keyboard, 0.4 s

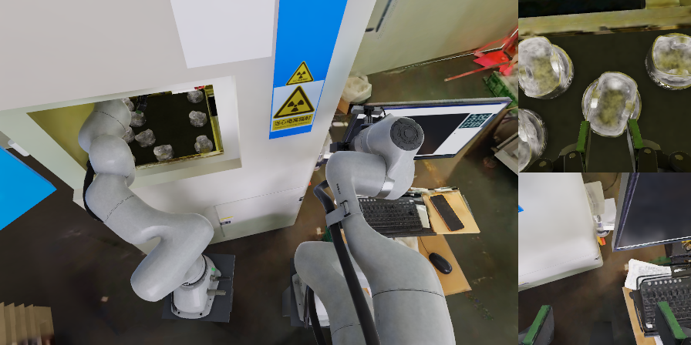R 309 739 489, 1 89 46, 100 0 -2, 86. L -524 958 852, -49 86 -15, -23 4 97, 33. Camera 1365, 2 88 48, 100 -2 0

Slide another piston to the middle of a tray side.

L> a19 f23 s5 e17 j6 z44
